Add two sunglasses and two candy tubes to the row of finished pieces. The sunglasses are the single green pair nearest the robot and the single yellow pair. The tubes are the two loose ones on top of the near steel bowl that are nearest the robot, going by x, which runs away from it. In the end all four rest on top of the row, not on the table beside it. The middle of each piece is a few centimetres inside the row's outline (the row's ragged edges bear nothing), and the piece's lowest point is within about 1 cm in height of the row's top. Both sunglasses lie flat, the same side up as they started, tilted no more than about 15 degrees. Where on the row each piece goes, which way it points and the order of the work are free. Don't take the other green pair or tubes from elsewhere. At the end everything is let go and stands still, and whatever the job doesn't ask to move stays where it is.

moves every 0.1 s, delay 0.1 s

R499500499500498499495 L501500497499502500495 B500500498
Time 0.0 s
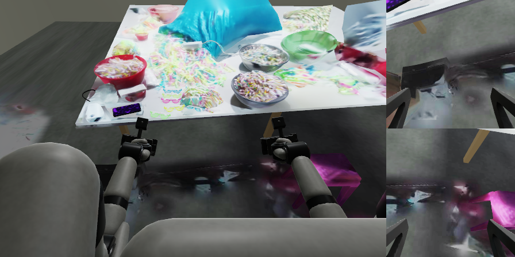C546 R588658383515566574597478500089e576604267 L444660382487567573597522497089e454604266

R497500498499495499495 L502499496499504501495
R496498494498490497490 L504501487496509502490
R493498491496486496490 L506502481493512503490
R494499488495483494490 L505503477492515504490
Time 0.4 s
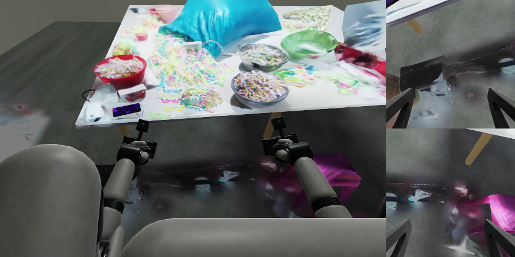C546 R587657382511566574597475508079e580603265 L446661379492570571596523488079e451604263

R496500486495482493490 L505504476491516504490
R495499486495481492490 L505504474491517504492
R495499486495481492490 L505503474491517504500
R495498487496481493490 L506503474491517504500
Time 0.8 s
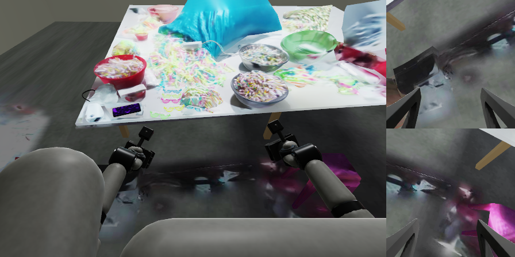C546 R585657377499570571589468533063e590599261 L449663369504578562590525463066e440600258

R496497487496481493490 L506503474491517504500
R495497487495481493490 L505503475491517505500
R494497487495481492490 L504503475491517505500
R495496489496481492490 L505501476492517504500
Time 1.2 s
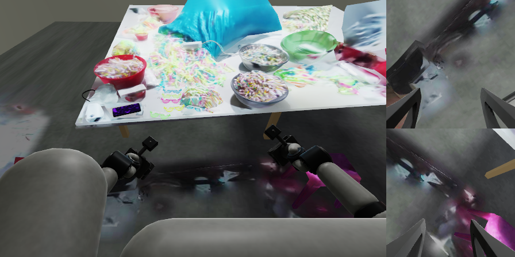C546 R582657372488575565574464556048e600593259 L452667357513587548577522440066e431593255

R496494490496481493490 L505498479493517504500
R496495489496481493492 L506499479493517504500
R496495488496481492500 L508499479492518504500
R495496488496481492500 L507499479492518504500
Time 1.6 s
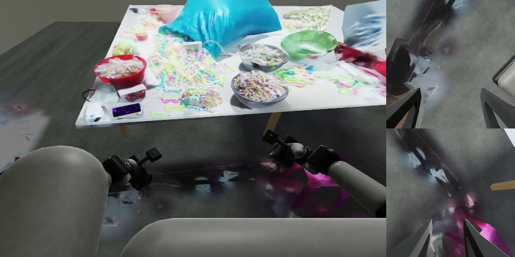C546 R580656367479580557554461575035e607585259 L454669346517593532560516422066e423586255

R495496488496481493500 L507498481493518504500
R496495489496481493500 L507498481493517503500
R496496488496481492500 L508499480493517503500
R496496488496482492500 L507498483494515503500
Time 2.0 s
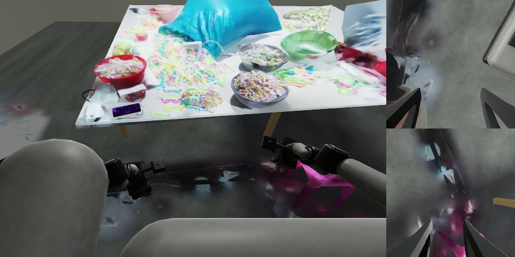C546 R577655362473585546528461588034e611578260 L456671335518597516540507408066e419579257

R495496488496482493500 L507498486495513502500
R495495489496481493500 L506497491496511501500
R496495489495481492500 L506497493497509501500
R498496488495482492500 L504497497499506501500
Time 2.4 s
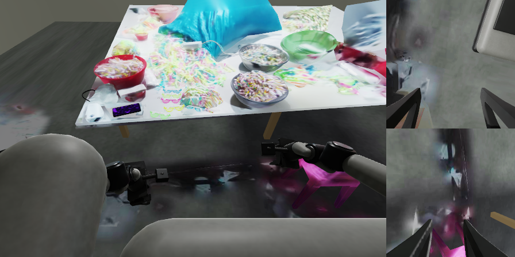C546 R574654357470589534501465593034e614572262 L458672328517598504524500403066e418575259

R498496488496482492500 L503497499499504500500
R498497488496482492500 L503497501
R498497488496482492500 L503496503
R498497489496482492500 L502497503
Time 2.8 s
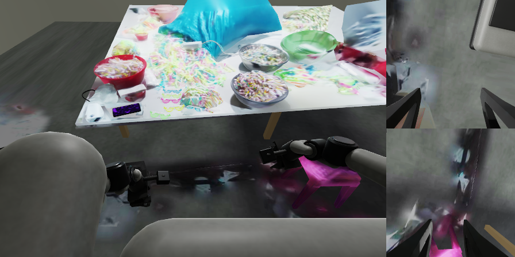C546 R572652351472593522473470592034e615568264 L458672327516599502520499402066e418575259

R500498489495482492500 L502497502
R499498488495482492500 L503497502
R499497489496483492500 L503497502
R496497489496482493500 L503497502
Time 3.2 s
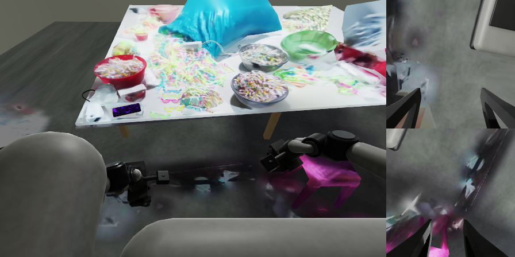C546 R571651346477597510448480583034e615566266 L458672327516599502520499402066e418575259

R496497489496482493500 L503497502
R497497491496483493500 L503497503
R498498492497485493500 L502498502
R499498495498490495500 L501498502
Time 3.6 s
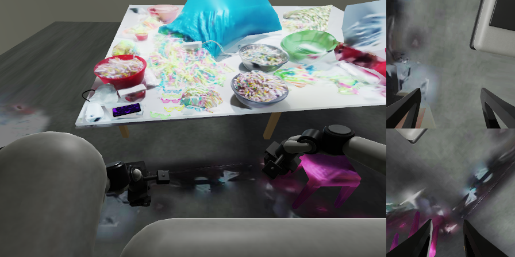C546 R569650341484599500428489568034e614565268 L458672327516599502520499402066e418575259

R499498495498491496500 L502499501
R499499495498490495500 L501499501
R499499496498492495500 L501499501
R499499497498493496500 L502499501
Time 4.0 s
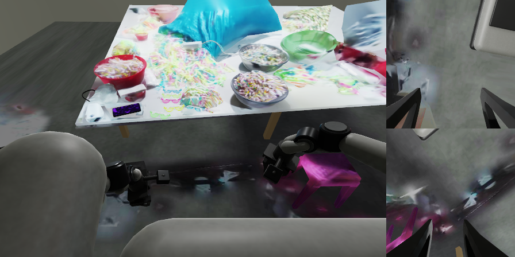C546 R568650338489599495419494558034e614565270 L459672327516599502520499402066e418575260

R500499497499493496500 L502498501
R501499498499494497500 L502499501
R501499498499496497500
hold
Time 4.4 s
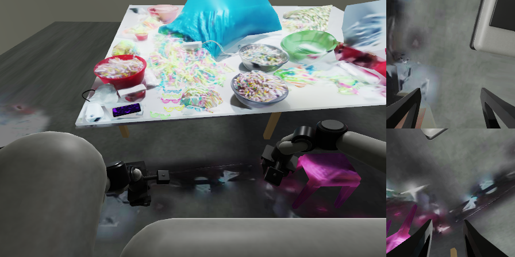C546 R567649337493600493414497551034e613565271 L459672327516599502520499402066e418575260

L501498501
L501498501
hold
hold
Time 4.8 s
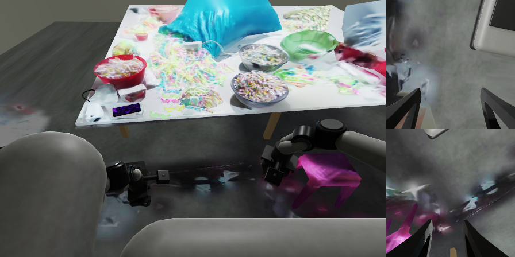C546 R567649337494600493413499550034e613564271 L459672327516599502520499402066e418575260

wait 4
B505500500
B510499500
B515499500
B518499500
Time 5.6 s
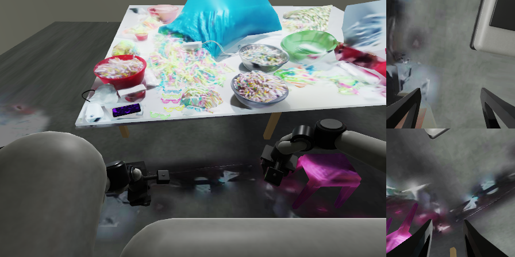C546 R567649337495600493413499550034e613564272 L459671328517599502519499402066e418574260

B519498500
B519498500
B519497500
B519497500
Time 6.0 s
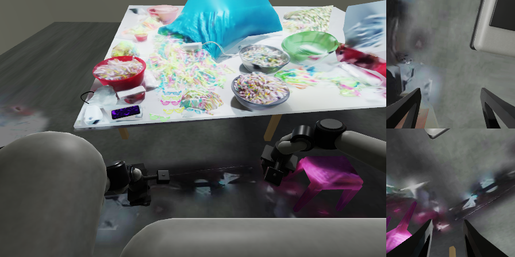C546 R567647339495600493413499550034e612562273 L458669330517599502519499402066e417572262

B519497500
B519497500
B520497500
B520497499
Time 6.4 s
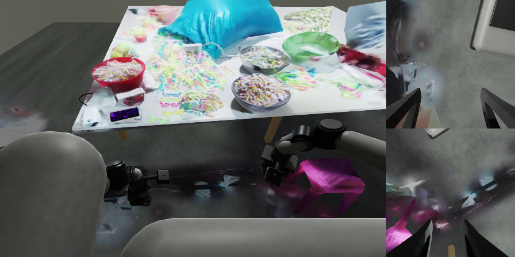C545 R568646341495600492413499549034e614561276 L459668331517599502520499402066e419571263

B520497500
B519497500
B519497500
B519497500
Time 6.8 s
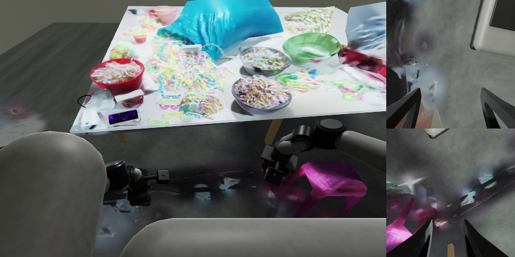C545 R569647343495600493413499550034e614562277 L460669334517599502519499402066e419572266

B519497500
B519497500
B519497500
B519497500
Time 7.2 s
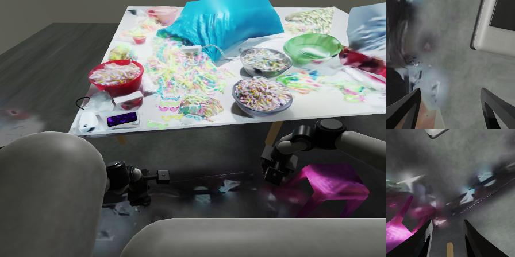C545 R571648340495600493413499550034e616563274 L462670330517599502519499402066e421573263

B519497500
B519497500
B520497500
B520497500
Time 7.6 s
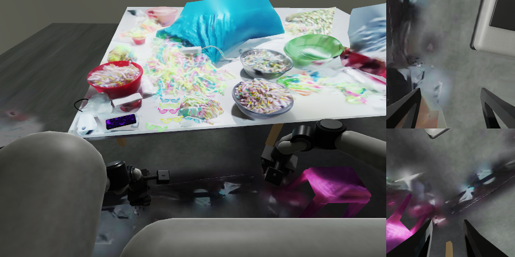C545 R566649345495600493413499549034e612564279 L458671334517599502520499402066e417574266

B520498500
B519498500
B519497500
B519497500
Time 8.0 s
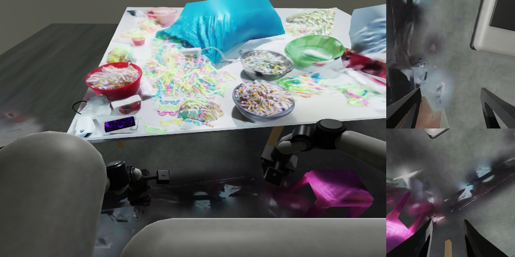C546 R566651336495600493414499551034e611566269 L458673328517599502518499402066e416576260

B519497500
B519497500
B519497500
B519497500
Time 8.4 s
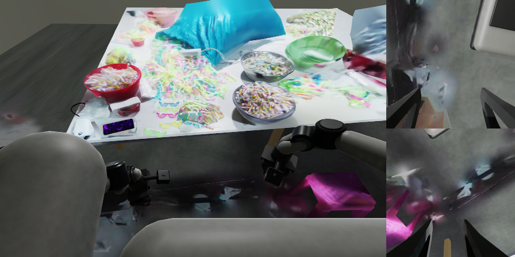C545 R568646338495600493414499551034e613561272 L460668330517599502518499402066e418571263

B519497500
B520497500
B520497500
B520497500
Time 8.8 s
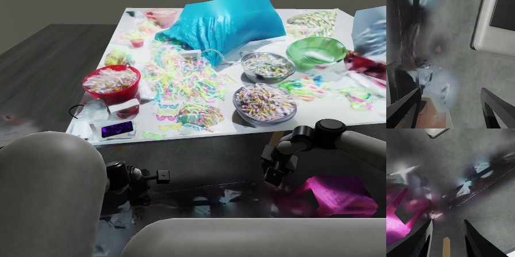C546 R568647337495600493414499550034e613562271 L459669329517599502518499402066e418572262

B519497500
B519497500
B519497500
B519497500
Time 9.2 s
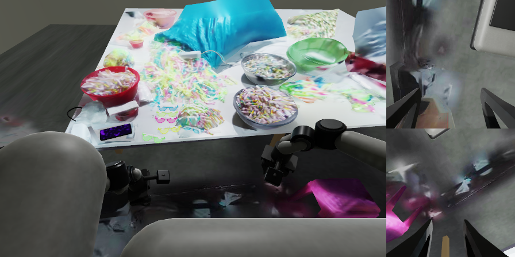C546 R564648336495600493413499550034e610563271 L456670327517599502519499402066e415573260

B519497500
B519497500
B519497500
B519497500
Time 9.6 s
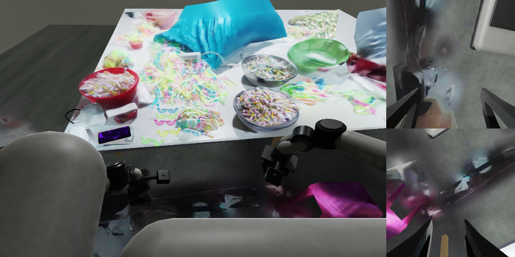C545 R569647337495600493414499550034e614562271 L460669328517599502519499402066e419572261

B519497500
B519497500
B520497500
B520497500
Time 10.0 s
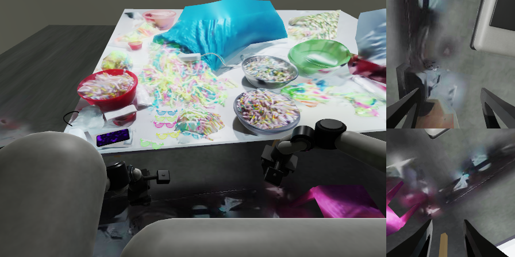C546 R564651331495600493414499551034e608566264 L455673323517599502518499402066e413576256

B520497500
B519497500
B519498500
B519498500
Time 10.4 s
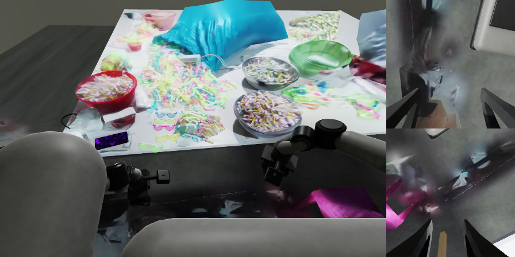C545 R563646339495600493414499551034e607561273 L454668331517599502518499402066e412571264

B519498500
B519497500
B519497500
B519497500
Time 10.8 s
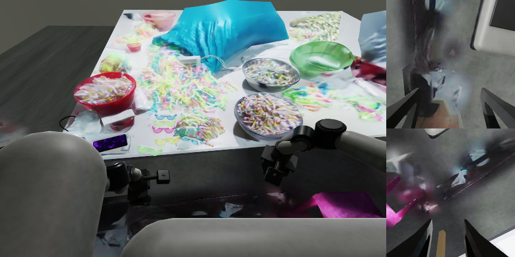C545 R568650336495600493414499550034e613565270 L459672328517599502519499402066e418575260

B519497500
B520497500
B520497499
B520497500
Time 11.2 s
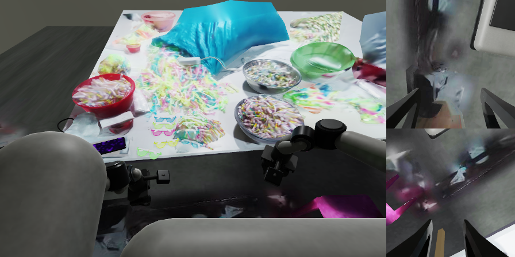C546 R569649338495600493413499550034e615564272 L461671328517599502519499402066e420574261

B519497500
B519497500
B519497500
B519497500
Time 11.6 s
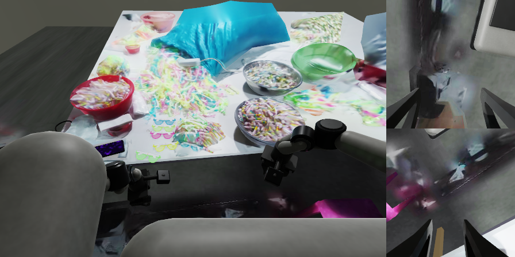C546 R567648337495600493413499550034e612563272 L458670328517599502519499402066e417573261

B519497500
B519497500
B519497500
B519497500
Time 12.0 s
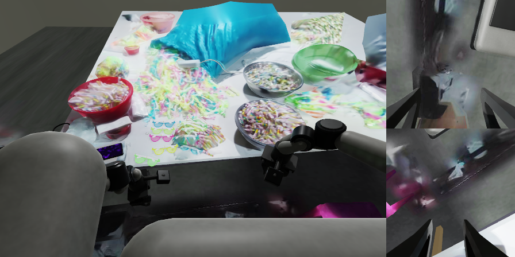C545 R567648338495600493413499550034e612563272 L458670329517599502519499402066e417573261

B519497500
B519497500
B520497500
B520497500
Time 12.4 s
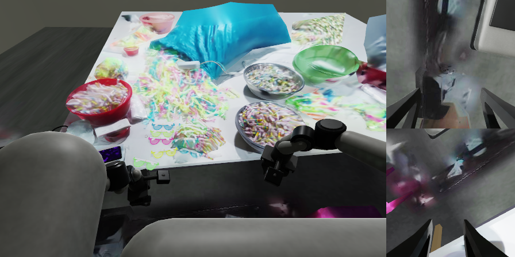C546 R568647338495600493413499550034e613562273 L459669329517599502519499402066e418572261

B520497500
B519497500
B519497500
B519497500
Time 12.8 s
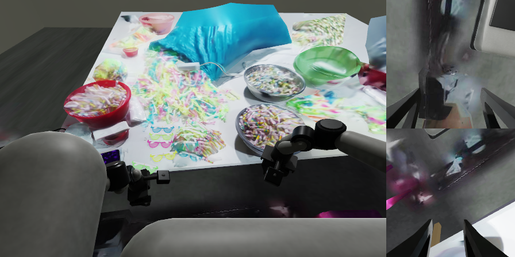C545 R565650341495600493413499550034e610565276 L457672332517599502519499402066e415575265

B519497500
B519497500
B519497500
B519497500
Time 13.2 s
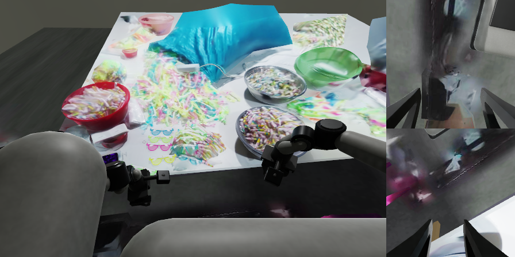C546 R568650336495600493414499551034e612565270 L459672328517599502518499402066e417575261

B519497500
B519497500
B520497500
B520497500
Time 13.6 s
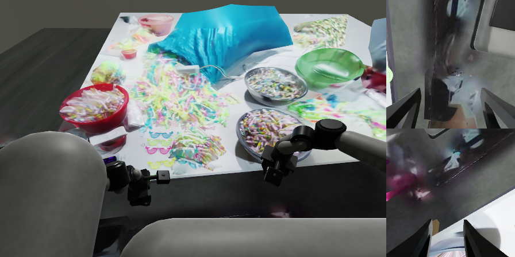C546 R567650338495600493414499550034e612565272 L458672329517599502519499402066e417575261

B520497500
B519498500
B519498500
B519497500
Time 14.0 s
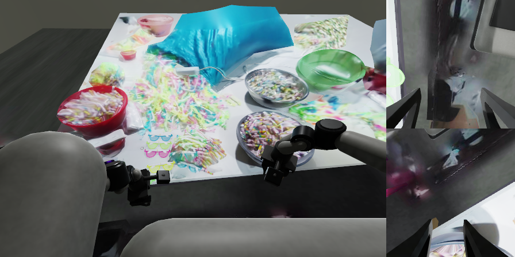C545 R569648338495600493413499550034e614563272 L460670329517599502519499402066e419573261

B519497500
B519497500
B519497500
B519497500
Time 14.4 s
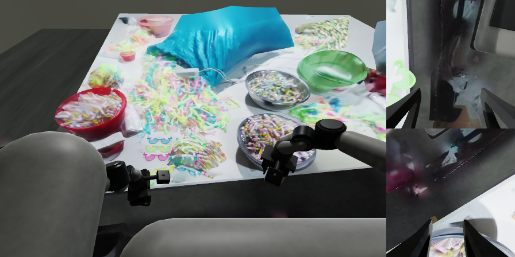C546 R570650338495600493413499550034e615565272 L461672329517599502519499402066e420575261

B519497500
B520497500
B520497500
B520497500
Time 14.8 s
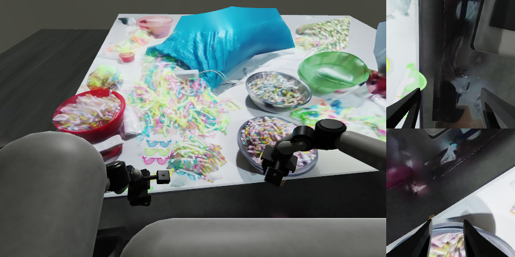C546 R566649338495600493413499549034e612564272 L458671328517599502520499402066e417574260

B519497500
B519497500
B519497500
B519497500
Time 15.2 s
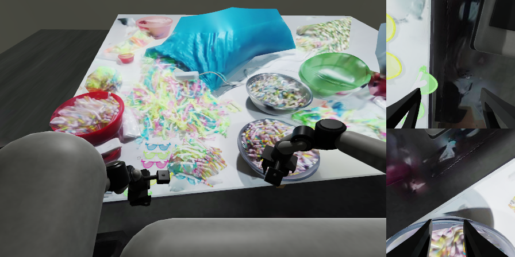C546 R568647338495600493413499550034e613562272 L459669329517599502519499402066e418572262

B519497500
B519497500
B519497500
B519497500
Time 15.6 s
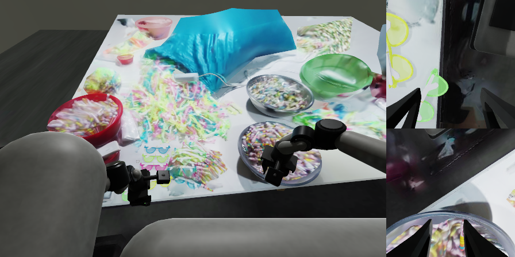C545 R572644340495600493413499550034e617559274 L463666331517599502519499402066e422569263

B519497500
B519497500
B520497500
B520497500
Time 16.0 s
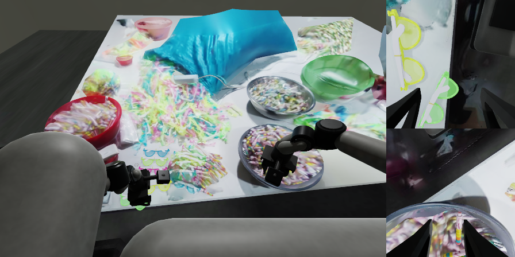C545 R569647338495600493413499549034e614562272 L460669328517599502520499402066e419572260

B520497500
B519497500
B519498500
B519498500
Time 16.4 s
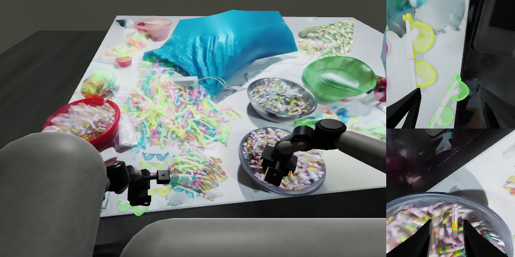C546 R569649337495600493414499551034e614564271 L460671328517599502518499402066e418574261

B519497500
B519497500
B519497500
B519497500
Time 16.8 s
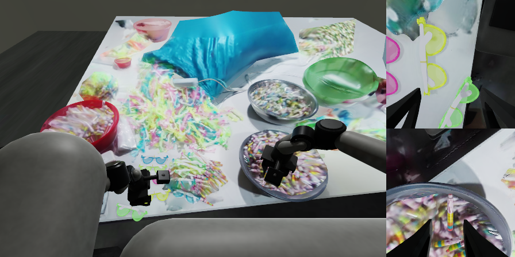C545 R566649339495600493414499550034e611564273 L457671330517599502519499402066e416574262

B519497500
B515498500
B510498500
B505498500
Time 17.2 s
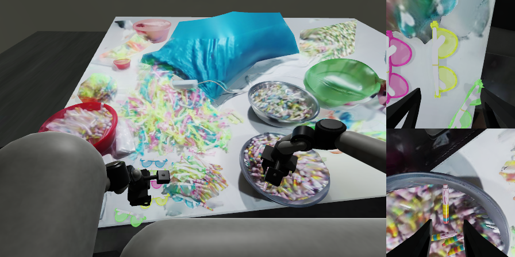C545 R565645340495600493414499551034e609560273 L456667331517599502518499402066e414570264

hold
hold
hold
R501507501500500500495 L502507502500500500495
R503513502500500501495 L505513503500500500495
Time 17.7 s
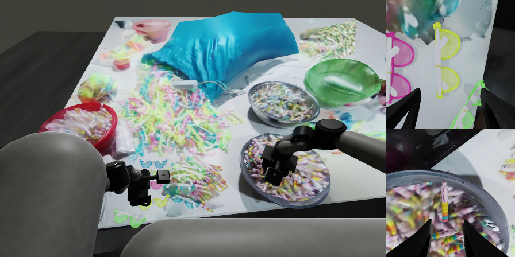C545 R565645339495600493414499551033e609560273 L456667331517599502518499402065e415570264

R505522502 L508523504
R505528502500501501500 L512528504
R502527501 L510528501
R498523500 L508524499
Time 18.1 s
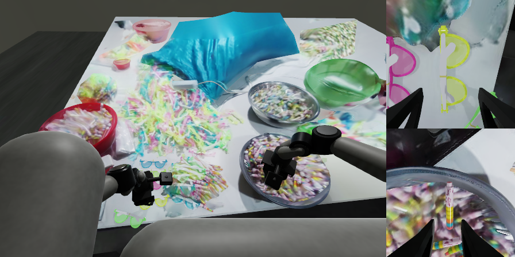C545 R568654340496600492414500552030e607565274 L458675334516599503518500402061e419576265

R497519501 L503522498
R499519501 L501522499
R499515501 L501518499
R498511500 L501512501
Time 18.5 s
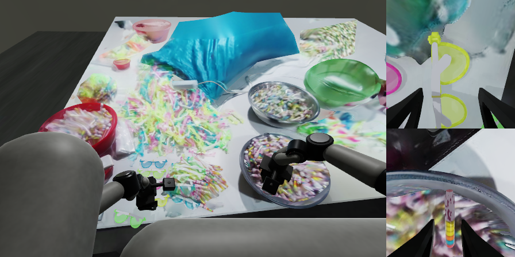C545 R568662340495600492414500552030e604569275 L459683332517599500517497402061e423581266

R498505501 L500505503
R498502501 L499502502
R498502500500501501495 L498502502502500501495
R498501500500500501495 L498502502502500501495
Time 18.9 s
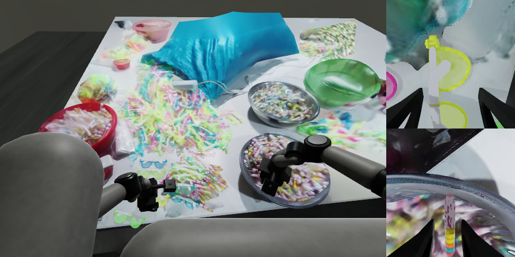C545 R568663340495600492414500551029e603571275 L460685333517599501518498402060e425582266

R499502500500500501490 L499502501501500500490
R499502499500501501490 L500502500501500500490
R498502499500501500490 L499501500501500500490
R498502499500501500491 L499501500501500501490
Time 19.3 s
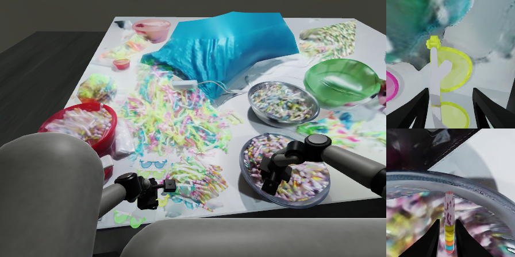C545 R568663341495600492414500551016e603571275 L460685333517599501517498401047e425582266

R498502499500500501492 L499501501501499501490
R498502499500500501494 L498501501501499501490
R498502498500500501495 L498501501501499500490
R499502498500500500495 L498501500500500500495
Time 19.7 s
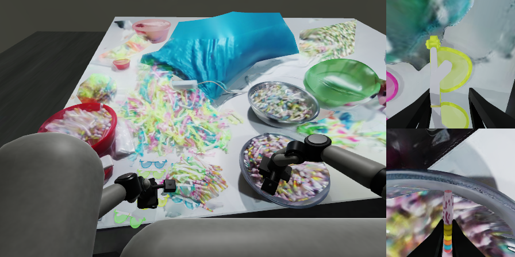C545 R568663341495600493414500552009e603571275 L460685333517599502517499401039e425582266

R499502498500500500495 L498501500500500501495
R499496498500500500505 L499494500501500500495
R499491498 L499488500501499500505
R499480499 L498473500
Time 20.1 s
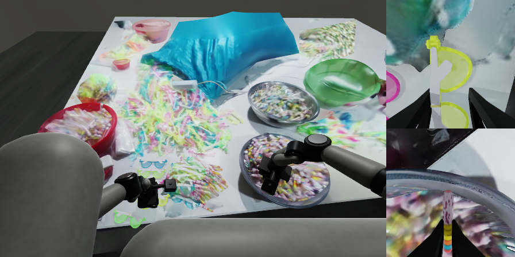C545 R568662341495600493414499552008e603570275 L460684333517598502517499401039e424581266

R499472497 L496462499
R500474499 L496461500
R501481500 L494470500
R501489498 L495479498
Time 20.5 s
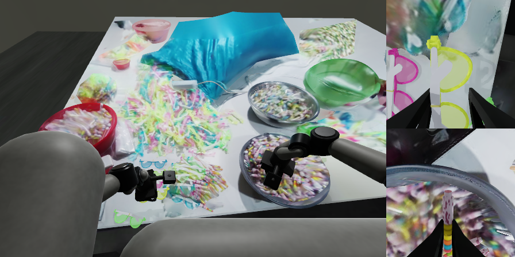C545 R568653342495600494414499552009e606565274 L461670334518598504518500402039e418575265

R499492497 L497486496
R498494498 L497489497
R498494499 L498490497
R498496498 L498491497
